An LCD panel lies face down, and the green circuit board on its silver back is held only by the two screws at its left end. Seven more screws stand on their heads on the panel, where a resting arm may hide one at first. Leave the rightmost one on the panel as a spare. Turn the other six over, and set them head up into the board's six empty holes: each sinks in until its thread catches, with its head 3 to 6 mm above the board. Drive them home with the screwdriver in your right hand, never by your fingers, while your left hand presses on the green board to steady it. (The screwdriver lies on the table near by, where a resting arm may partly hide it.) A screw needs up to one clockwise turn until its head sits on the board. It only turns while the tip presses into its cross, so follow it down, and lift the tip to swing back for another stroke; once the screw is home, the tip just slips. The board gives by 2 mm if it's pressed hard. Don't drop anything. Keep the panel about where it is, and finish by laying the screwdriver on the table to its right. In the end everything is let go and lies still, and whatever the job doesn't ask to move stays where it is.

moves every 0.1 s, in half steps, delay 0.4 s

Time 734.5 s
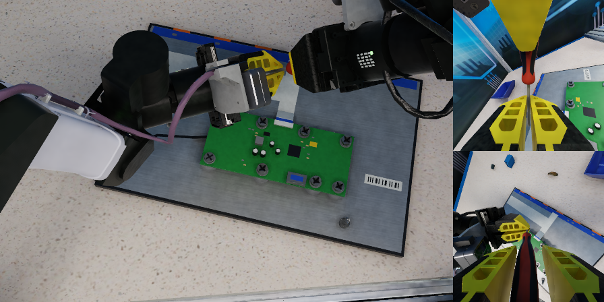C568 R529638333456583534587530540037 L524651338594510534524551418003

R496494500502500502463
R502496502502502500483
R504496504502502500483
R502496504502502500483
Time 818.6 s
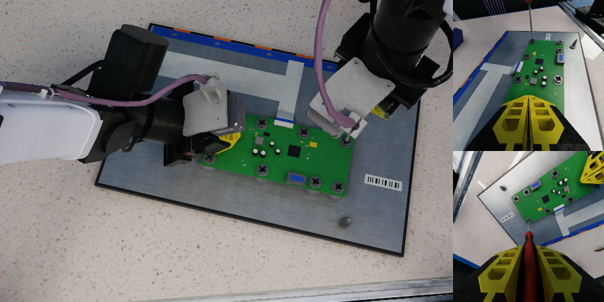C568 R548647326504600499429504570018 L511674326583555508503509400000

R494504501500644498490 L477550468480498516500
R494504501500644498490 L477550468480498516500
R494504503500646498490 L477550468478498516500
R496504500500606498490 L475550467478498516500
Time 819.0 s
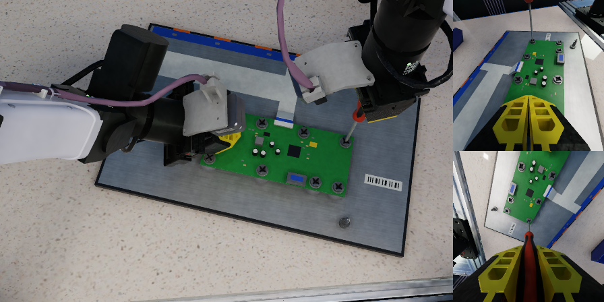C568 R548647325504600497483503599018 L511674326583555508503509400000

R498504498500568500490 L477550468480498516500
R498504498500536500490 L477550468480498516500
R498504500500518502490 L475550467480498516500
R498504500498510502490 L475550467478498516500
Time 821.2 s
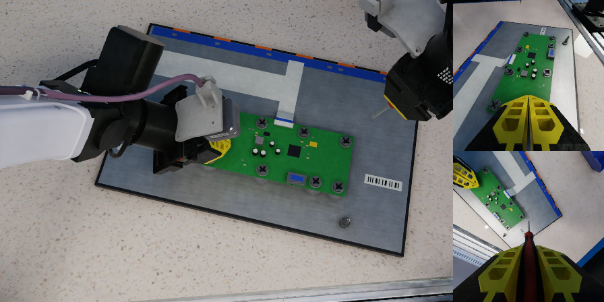C568 R557635322493598518576494565018 L506674321578562503504500400000

R552470563552522519490 L475386506507504489500
R545474555547518517490 L478400502507504489500
R544474561551518517490 L478396500507506487500
R541474570555518517490 L480394496505508486500
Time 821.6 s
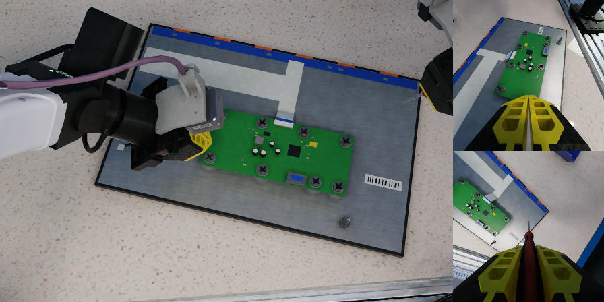C568 R567637326494596528586491551018 L500667320575566502505497400000

R534472564551514515490 L486402497506508484500
R538472568555516515490 L488404497508506485500
R539472578559518516490 L489410491508506485500
R535468570555516515490 L493416493508506485500
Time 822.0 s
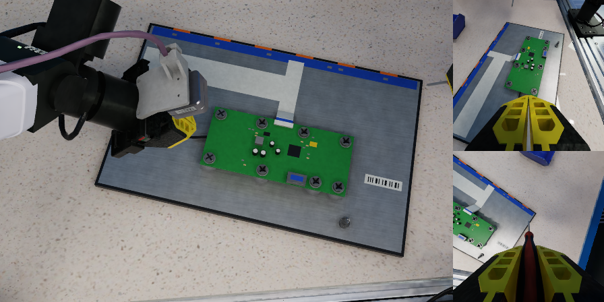C568 R577642331496591540593488536018 L495659321574567503506497400000

R537468576559518514490 L500424498510506483500
R536468584563520514490 L506434499510506483500
R535466578559518514490 L510438499510506483500
R536468582561520512490 L510438503510504483500
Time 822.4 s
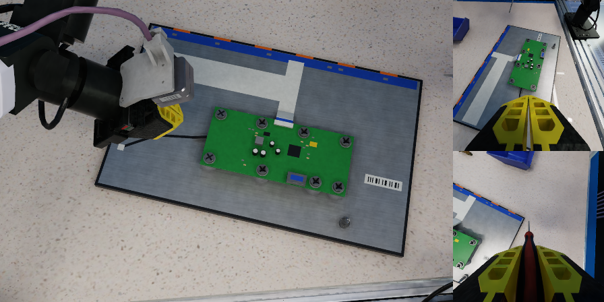C568 R585649335498586550597489522018 L492653321574568502506497400000

R538472590565522512490 L510438505510504483500
R536478584559520512490 L512438505512504481500
R535486580561524512490 L511436507512504481500
R532480585567526510490 L511438507512504481500
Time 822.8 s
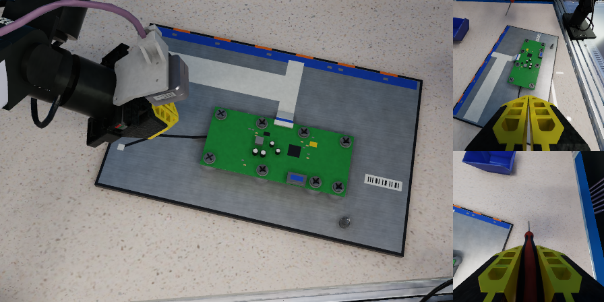C568 R591656340502579561599490509018 L491652320573568501505496400000

R525480573562524508490 L511438507512504481500
R526474565552516505490 L511438507512504483500
R526466563546510500490 L509438507512504483500
R521466552538506498490 L509438507512504483500
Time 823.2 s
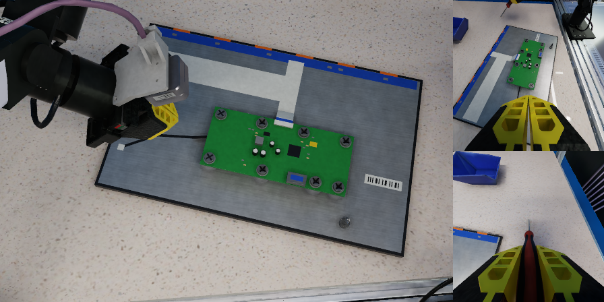C568 R596666346506571570600495496019 L491651320574568501505495400000

R518466540534504497490 L509440507512504483500
R513466529530504499490 L511440507512504483500
R512470525526504499490 L511440507512502483500
R512476523522502498490 L509440507512502483500
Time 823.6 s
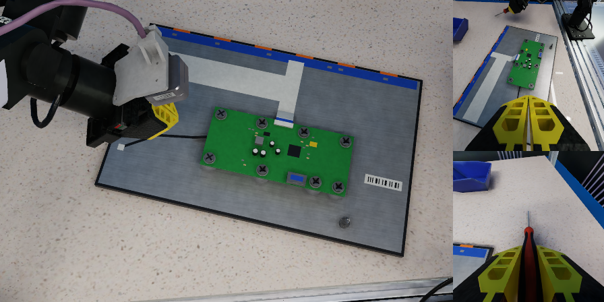C568 R597673350509563577599499489019 L491651320574568501505495400000

R512482519520502498490 L509440507512502483500
R510488517518502498490 L511440507512502483500
R511494513516502498490 L511440507512502483500
R511488513514502499490 L509440507512502483500
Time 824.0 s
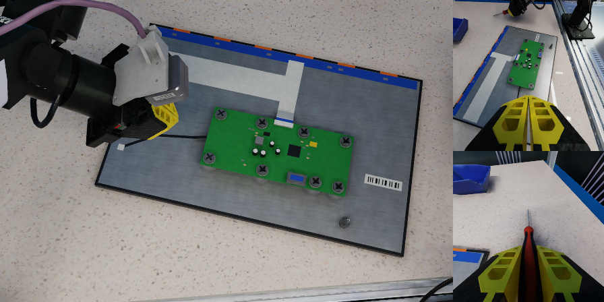C568 R598676351510559580599500488019 L491651320574568500505496400000

R509492511512502499490 L509440507512504483500
R509494509510502499490 L509440507512504483500
R509498507508502499490 L511440507512502483500
R510500505506502501490 L511440507512502483500
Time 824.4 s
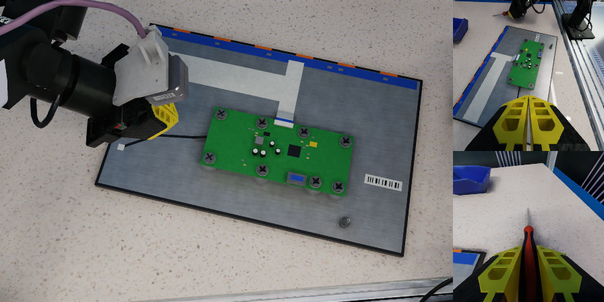C568 R598678351510555583599500488018 L491651320574568500505496400000

R510504505 L511440507512502483500
R508508503 L509440507512502483500
R508506503 L509440507512502483500
R508502503 L509440507512502483500
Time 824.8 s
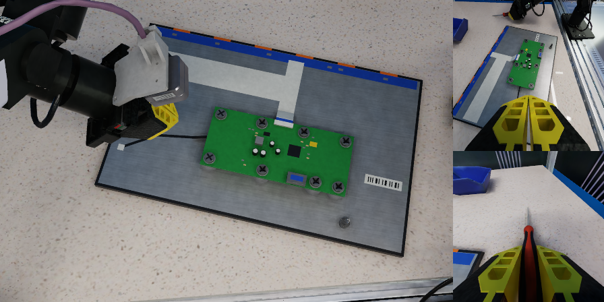C568 R598679351510553584599500488018 L491651320574568500505496400000

R508500503 L511440507512502483500
R508498503 L511440507512502483500
R508498503 L509444507510502483500
R508498503 L509454507508502485500
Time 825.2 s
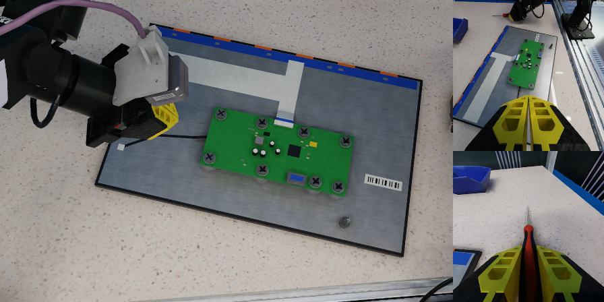C568 R598680351510552585599500488018 L491651320574568500505496400000

R508498503 L508458505507502487500
R508498503 L508458505507502487500
R508498503 L508458505507502489500
R508498503 L508458505505502488500
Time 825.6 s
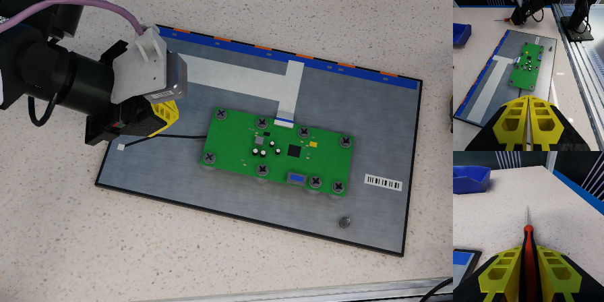C568 R598680351510552585599500488018 L491649320575566501504497400000

R508498503 L508458505507502489500
R508498503 L508460505507502487500
R506498503 L508462503505502488500
R506498503 L508462503505502488500
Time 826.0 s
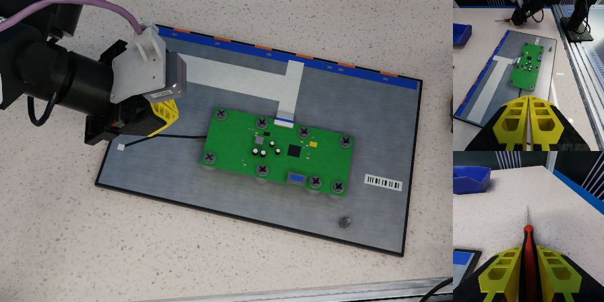C568 R598680351510552585599500488018 L491649320575566502504497400000

R506498503 L508462503505502488500
R506498503 L508462505505502488500
R506498503 L508462505505502488500
R506498503 L506466503505502488500
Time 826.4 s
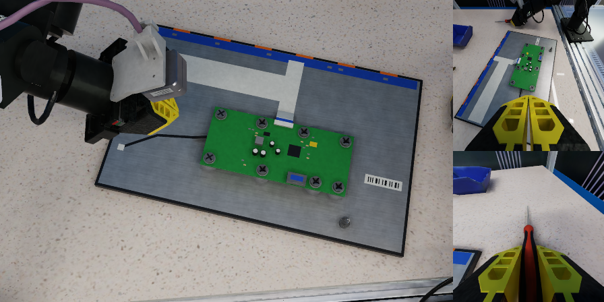C568 R598680351510552585599501488018 L491648320575566502504498400000

R506498503 L504470500505502490500
R506498503 L504472500505502492500
R506498503 L504474500505502492500
R506498503 L504474500505502492500
R506498503 L504474500505502492500
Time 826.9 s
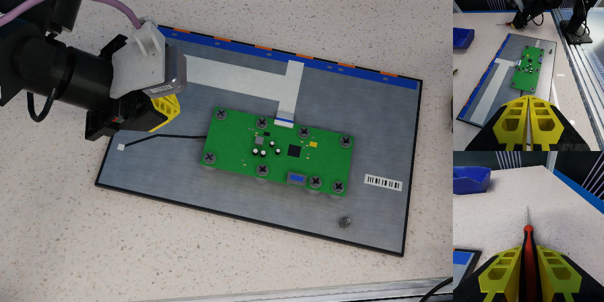C568 R598680351510552585599501488018 L492647321576565502504498400000

R506498503 L504474500505502492500
R506498503 L504474500505502492500
R504498502 L504476500505502492500
R504498502 L504484502
R504498502 L502492500
R504498502
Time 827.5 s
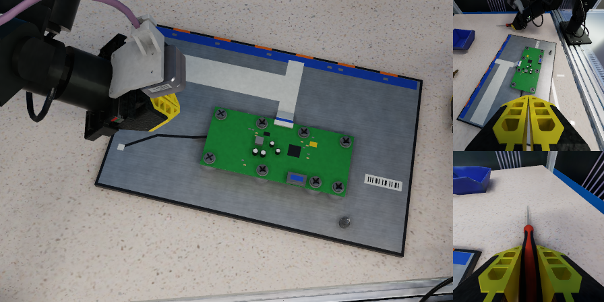C568 R598680351510552585599501488018 L492646321577564502504499400000

R504498502
R504498502
R504498502500502498523
R504498502502502498523
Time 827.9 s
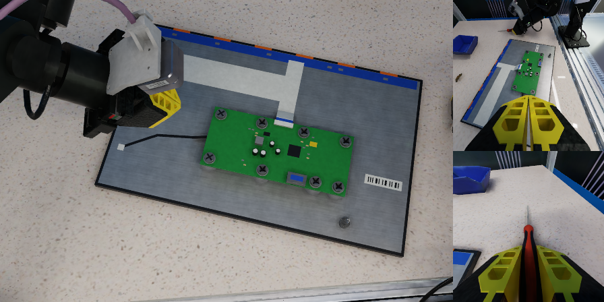C568 R598681351510552585599501488018 L492644320579562502503500400000

R502494502502502498519
R493488507506498499500
R491488507506496499500
R491488507506496499500
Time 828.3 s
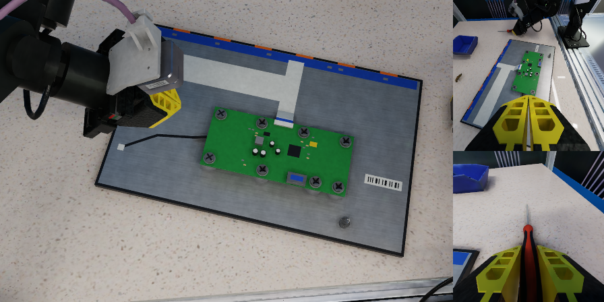C568 R599681351511554584599501487030 L492644320579561502503500400000

R489460505506494499500
R490430503506494499500
R488394495508494499500
R486370495512494499500
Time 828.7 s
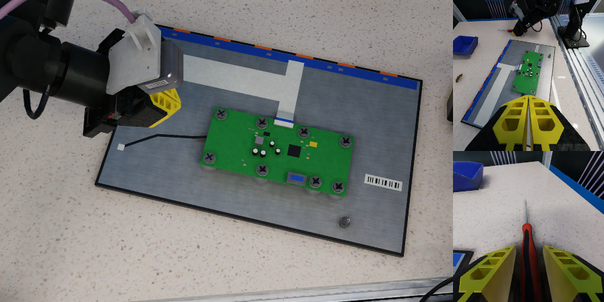C568 R600682350513554583599500485040 L492644321579561502503500400000

R483380488506492501500
R480400480500492502500
R480428476496492502500
R480442478496492502500
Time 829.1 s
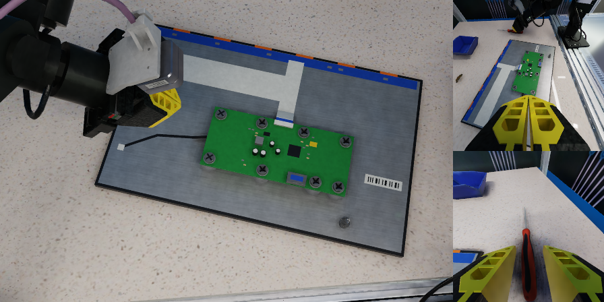C568 R601672349514553584599500484040 L492644321579561502503500400000

R481460488500492502500
R484466500504492500500
R485468511510492501500
R486462519516490500500
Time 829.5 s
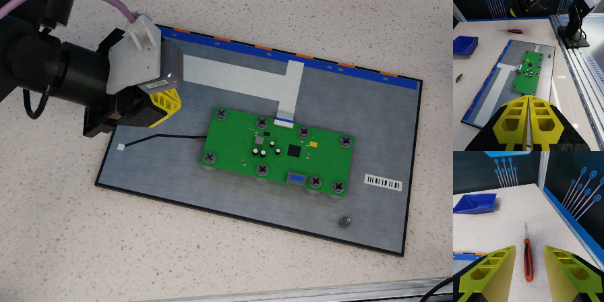C568 R600656346515553584599499483040 L492644321579561502503500400000

R486452525520490500500
R487448529522490498500
R485448529524490498500
R485446531524490498500
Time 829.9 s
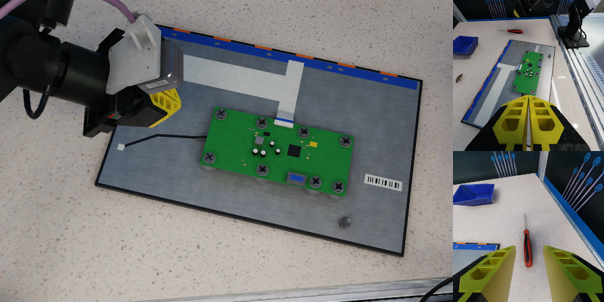C568 R600658342514560579599499483040 L492644321579561502503500400000

R485446531524490498500
R485446531524490498500
R485446531524490498500
R485446531524490498500
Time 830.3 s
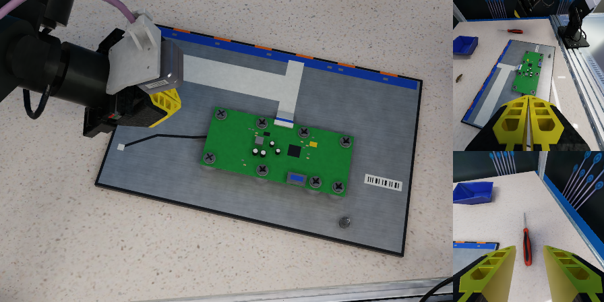C568 R600658341514560578598499483040 L492644321579561502503500400000

R485446531524490498500
R485448529524490498500
R490452525522492498500
R490462521518492500500
R488470519514494499500
R490472517514494499500
R490474517514494499500
R490474517514494499500
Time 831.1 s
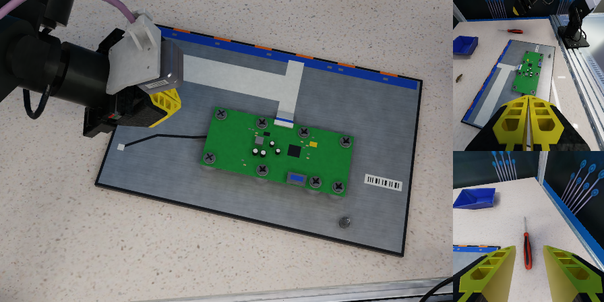C568 R600655342514557581599499483040 L492644321579561502503500400000

R490474517514494499500
R491476515512494499500
R491476515512494499500
R491478513510494499500
R491480513510494499500
R491480513510494499500
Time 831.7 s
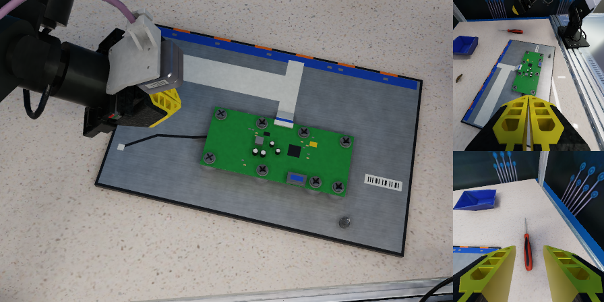C568 R600655343514556581599500483040 L492644321579561502503500400000

R491480513510494499500 L500502500500500500540
R491482511510494499500 L500502500500500500540
R491482511508494499500 L500502500500500502525
R491486509508496499500
R491488507506496499500
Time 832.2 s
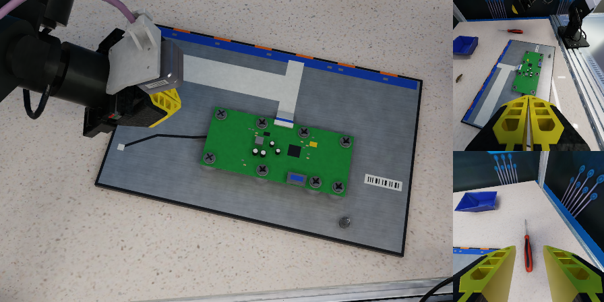C568 R600654343514555582599500483040 L492644321579561502503500400007

R493488507506496499500
R495490506
R495490506
R495490506
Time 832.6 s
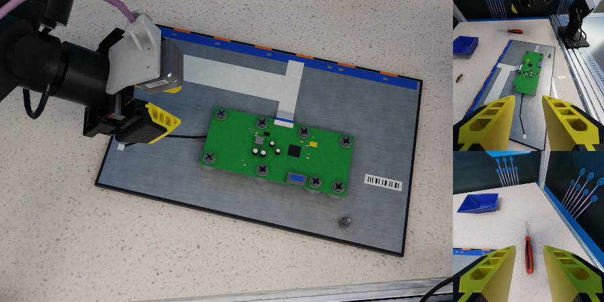C568 R599653344513554583599500484040 L492643321579561503503500400040

R495490506
R495490506
R496492504
R498494504
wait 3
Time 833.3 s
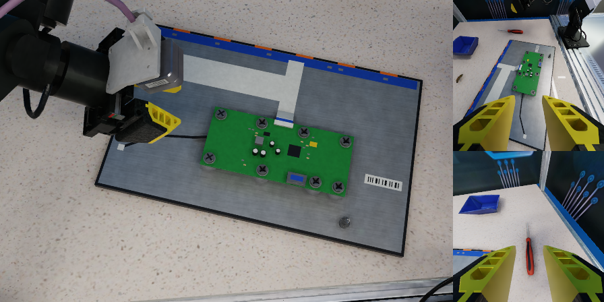C568 R599652345513553584599500485040 L492643321579561503503500400040

hold
hold
hold
hold
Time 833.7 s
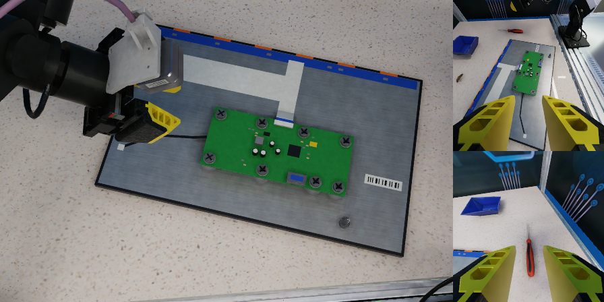C568 R599651345513552585599500485040 L492643321579562503503500400040

hold
hold
hold
hold
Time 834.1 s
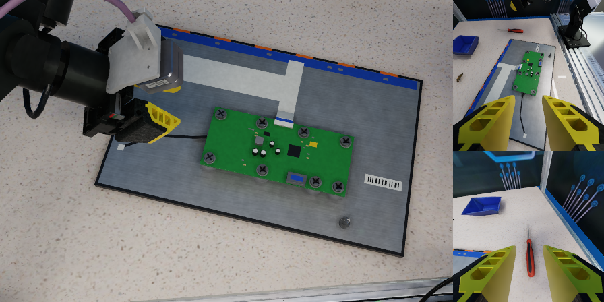C568 R599651345512551585599500486040 L492644321578562503503501400040

hold
hold
hold
hold
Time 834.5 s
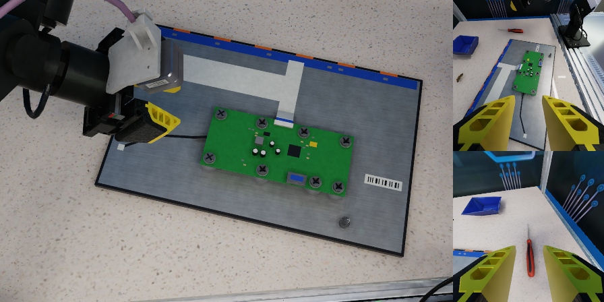C568 R599651345512551585599500486040 L492644321578562503503501400040

done
